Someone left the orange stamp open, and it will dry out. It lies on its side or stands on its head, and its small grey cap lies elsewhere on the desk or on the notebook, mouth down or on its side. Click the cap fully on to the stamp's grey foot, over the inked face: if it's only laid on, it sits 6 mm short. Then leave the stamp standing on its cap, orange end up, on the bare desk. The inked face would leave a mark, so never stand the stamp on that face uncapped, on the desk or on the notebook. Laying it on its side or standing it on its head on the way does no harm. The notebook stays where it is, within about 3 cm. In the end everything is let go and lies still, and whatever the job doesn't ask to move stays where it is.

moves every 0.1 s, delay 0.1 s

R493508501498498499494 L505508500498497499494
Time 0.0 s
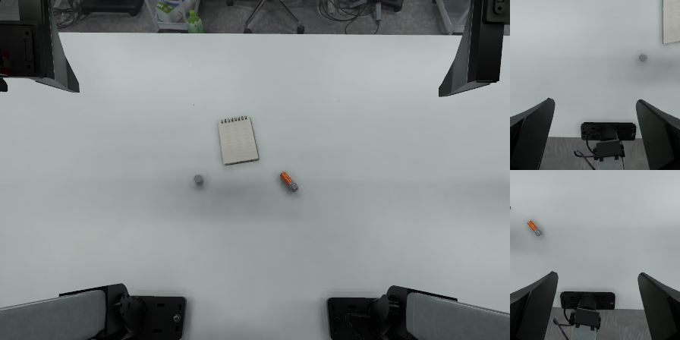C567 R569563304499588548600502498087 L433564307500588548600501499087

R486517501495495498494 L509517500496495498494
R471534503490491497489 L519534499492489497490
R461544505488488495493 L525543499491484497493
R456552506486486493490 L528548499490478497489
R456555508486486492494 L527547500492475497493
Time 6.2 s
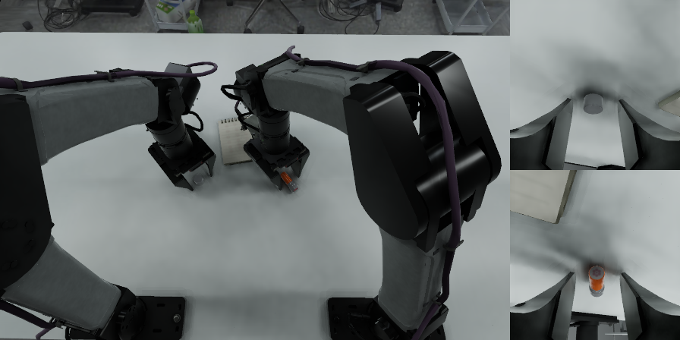C567 R518639303510599487582499557032 L468639303500600498576501565031

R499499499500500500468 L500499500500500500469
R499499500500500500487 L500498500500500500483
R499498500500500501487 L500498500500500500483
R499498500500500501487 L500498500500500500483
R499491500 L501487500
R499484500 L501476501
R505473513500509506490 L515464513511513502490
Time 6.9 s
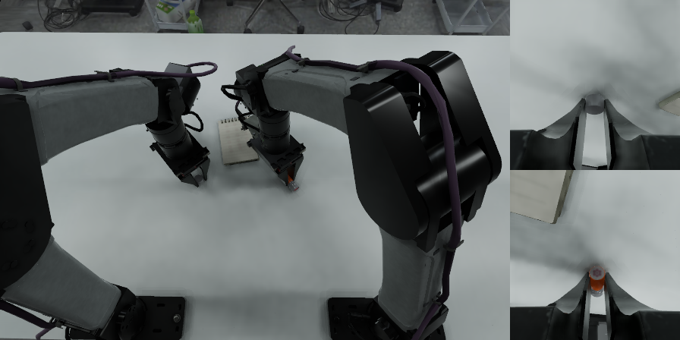C567 R518639303510599487582499557014 L468639303500600497576502565018

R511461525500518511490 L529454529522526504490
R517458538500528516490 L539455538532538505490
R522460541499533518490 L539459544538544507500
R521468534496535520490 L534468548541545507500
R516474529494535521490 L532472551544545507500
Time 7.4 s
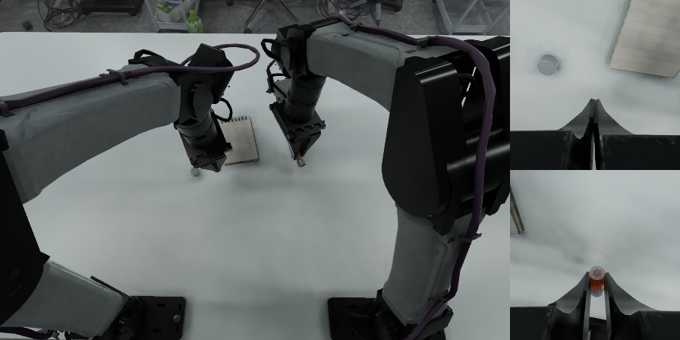C567 R524632318491599492595511530014 L480629309500598519594493533000

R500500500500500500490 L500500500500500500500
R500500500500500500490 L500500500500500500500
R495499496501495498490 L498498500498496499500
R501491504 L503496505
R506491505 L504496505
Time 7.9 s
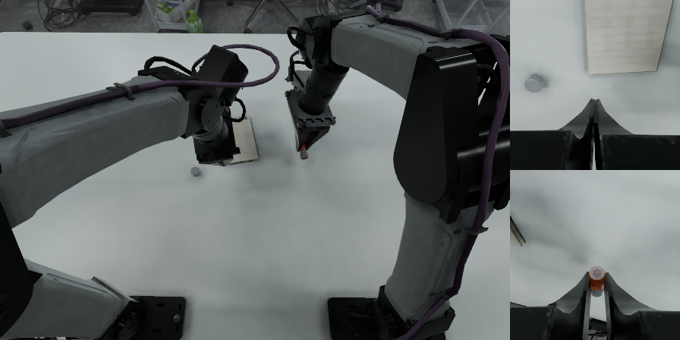C567 R526632322483598493597518516014 L483629311503596529598493516000

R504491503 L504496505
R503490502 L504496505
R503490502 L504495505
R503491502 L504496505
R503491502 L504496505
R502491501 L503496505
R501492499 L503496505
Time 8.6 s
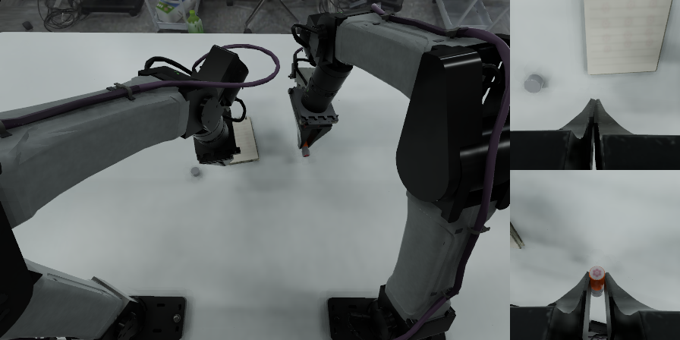C567 R527632323482598494597518516014 L483629311503595530599492515000

R501494498 L502496504
R501495498 L502496503
R501496499 L501497503
R500497500 L501497502
R500497500 L501497502
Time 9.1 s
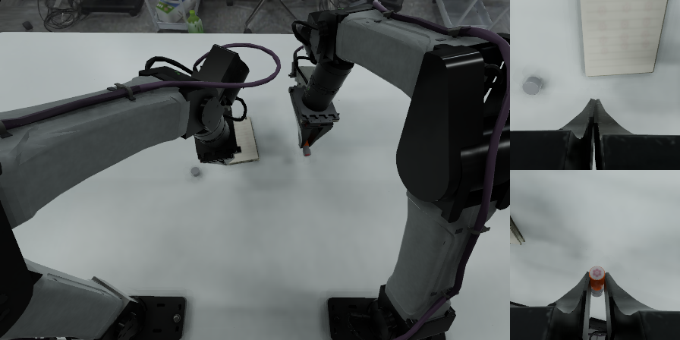C567 R528631323483598493597518516014 L484629312503595531599492515000

R500498501 L500497502
R500486501 L496497501498501501515
R500475501501501500490 L491497500496502501515
R493466509496514507490 L481497498490505502528
R487463516491528514490 L471501492484508504516
R481474521485541520490 L462504488479509506524
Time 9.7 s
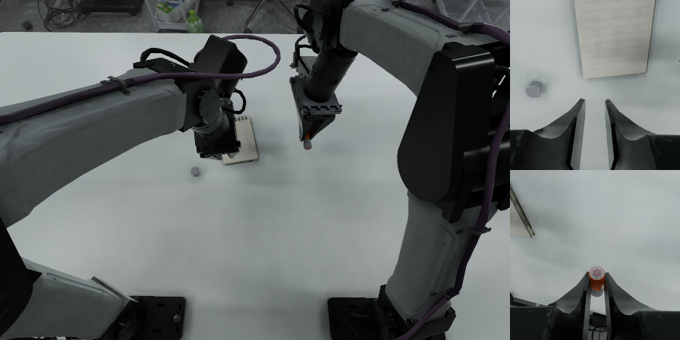C567 R527620327478598497597522509014 L482624315505595531599491510030

R476493519479547525490 L460510483475511507515
R471512516473550528490 L464512478475512507517
R466518518472550530490 L468511476476512506508
R465515525475551531490 L475508476479510505505
R465514532478552531490 L480507479482507504500
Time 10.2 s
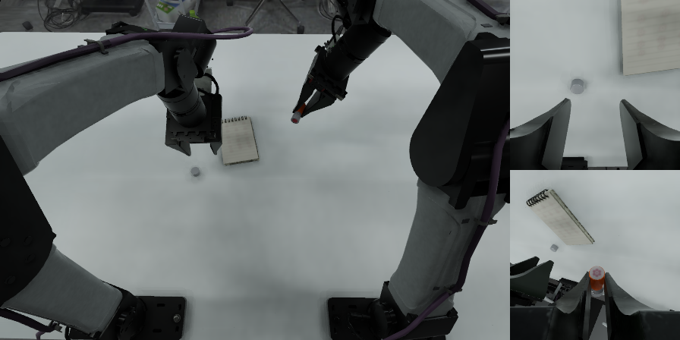C567 R523616334455589499580540455014 L471625315502599515600498501052

R468511534482547529490 L486508481485504503500
R471503536486543527490 L490508482487502502500
R476493534493533522490 L492509483489501501500
R481485531498526518490 L493508485490500501500
R486483524502516514490 L493508486491499501500
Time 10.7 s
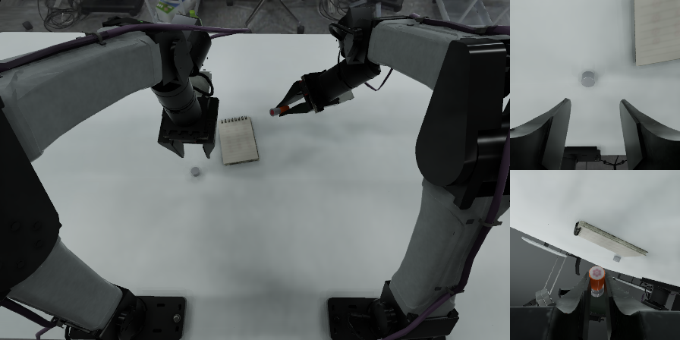C567 R515623342437577510531537412014 L468624313501600508600500495052

R489485516503509511490 L493508486491498501500
R491490510503504508490 L494508488492498501500
R492494505502502507490 L496506491494499501500
R492495503502501506490 L499503494496500501500
R493495502502500506490 L500501497
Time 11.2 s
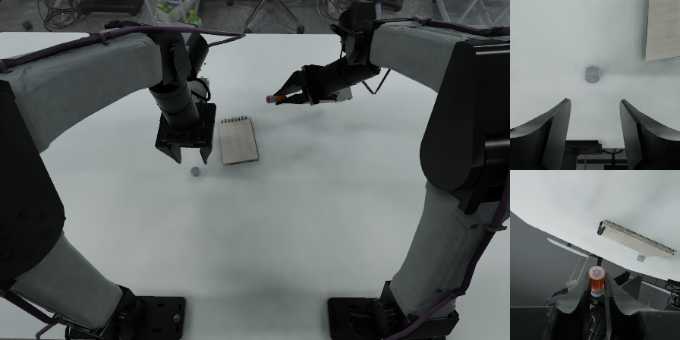C567 R514621345435574516522538410014 L467626310500600501600500496052

R494495502502500505490
R496495502503500504490
R497496502502500502490
R499498501
hold
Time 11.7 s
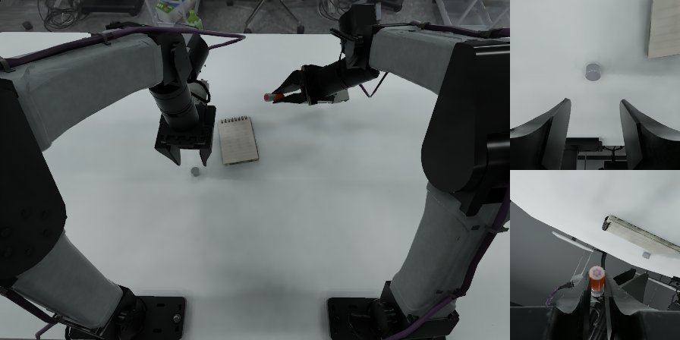C567 R513620345432571517519541411014 L466626310499600500600501496052

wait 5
L499508499
L499517499
L498524498499499500500
L498530497
L499528497499499500495
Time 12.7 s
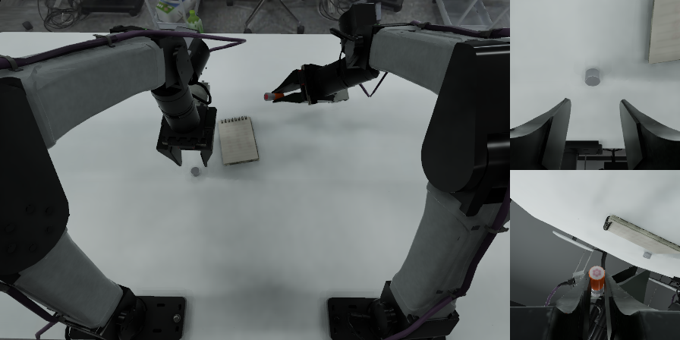C567 R513619346431571518519541411014 L466629310499600499600501496052

L499525499500499500495
L499520500
L499519500
L499516498
L499514498
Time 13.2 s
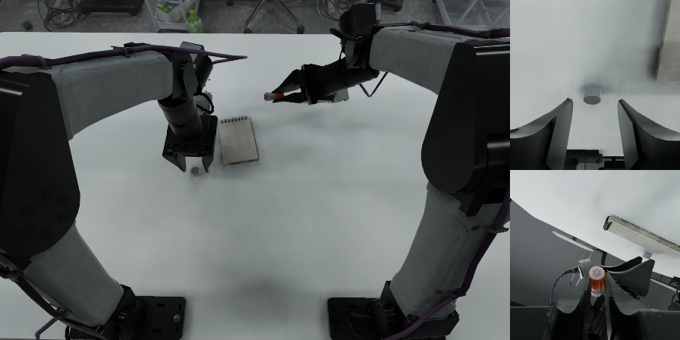C567 R513619346431571518519541411014 L466636310499600498600501496048

L498511497
L498509497
L498508496
L498508496
L498508496
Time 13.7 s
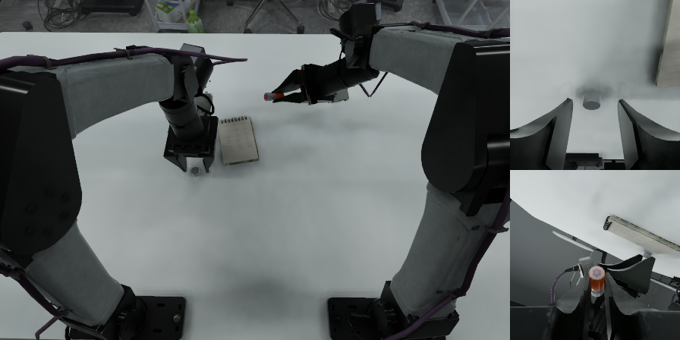C567 R513619346431571518519541411014 L467637310499600499600501496048

L498507496
L499504499
hold
hold
hold
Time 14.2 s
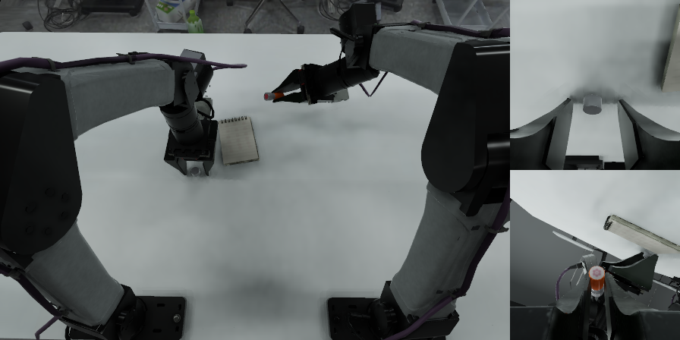C567 R513619346431571518519541411014 L466639309499600499600501496048

hold
hold
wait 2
L500500499500500500460
L500499499500500500460
L500499499500500500470
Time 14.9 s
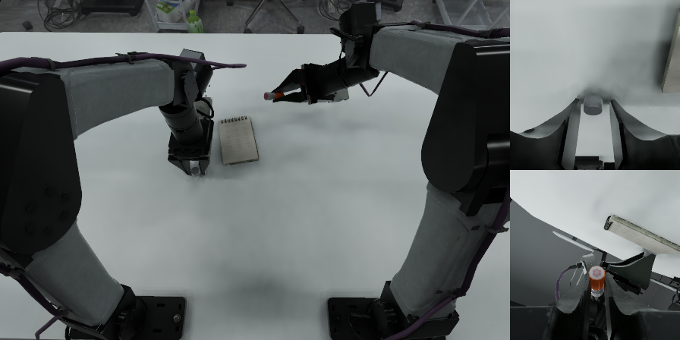C567 R513619346432571518519541411014 L466639310499600499600501496025

L500499499500500500483
L500498499500500500483
L500498499500500500483
R502503502 L500487500
R505505503 L501475500501501500490
R510511505 L512461510511514497490
R514518507499499500490 L523447522522526493490
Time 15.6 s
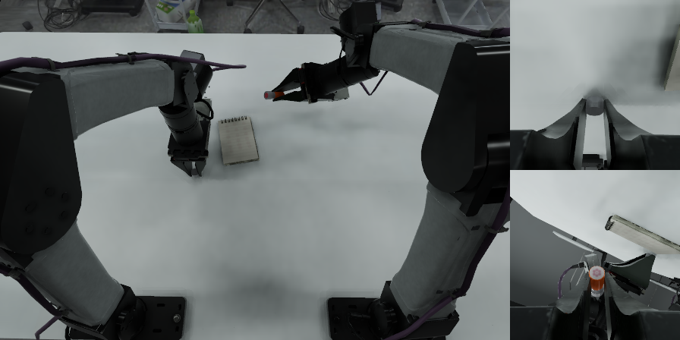C567 R513619347432571519520543412014 L466638308499600497600501496018

R518525507497498500490 L533443534533538490490
R518533506495498500490 L541447540539546488490
R506532496493498500490 L542459541541550488490
R495526487492498501490 L540469538541551489490
R490518486493498501490 L541470541543552488490
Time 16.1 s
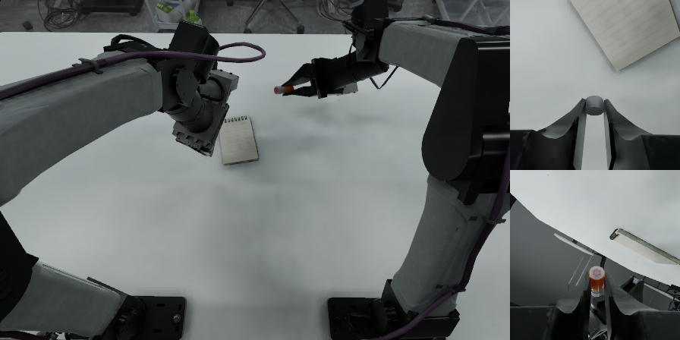C567 R519620351433571522520546413014 L475625316515595526589498455018

R489517485493498501490 L546464546546553486490
R490516486493498501490 L551457550549554485490
R493516487493499501490 L553452551550554484490
R496515489494500501490 L552452547548549485490
R497515489494500501490 L549453544545544486490
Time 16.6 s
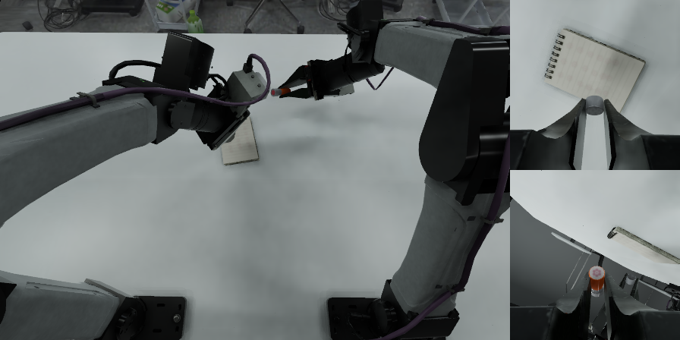C567 R517621350432571520521545413014 L490620328554573542545517412018

R497515489494500501490 L543466536535533489490
R497514490494500501490 L537479529526524493490
R497511492495500501490 L527481522519515495490
R497507495497500501490 L520476519516510495490
R498505497 L516471517515507495490
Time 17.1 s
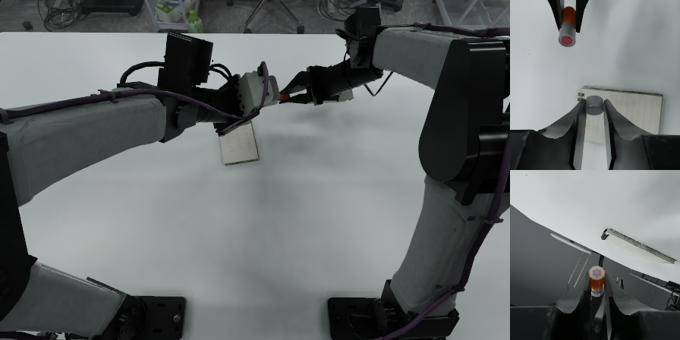C567 R516623348432572517521541411014 L498620334569560540525532408018

R498504499 L514472516513506495490
R499502501 L513474515512505496490
R499502501 L512475514512505496490
R499502501 L511477513510504496490
R499502501 L508484509507502497490
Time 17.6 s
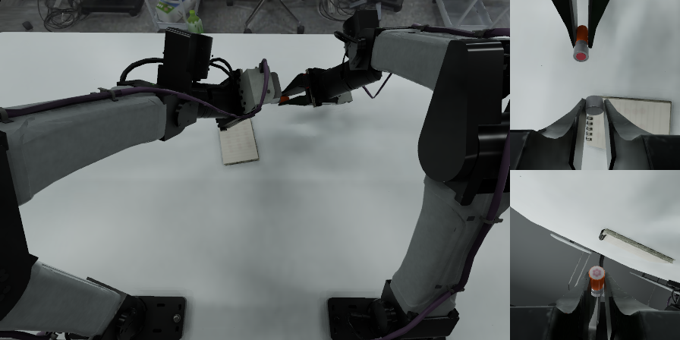C567 R516624347432572516521540411014 L500616337572556541522538410018

R499502501 L505490505504501499490
R499502501 L502497501
R499502501
hold
hold
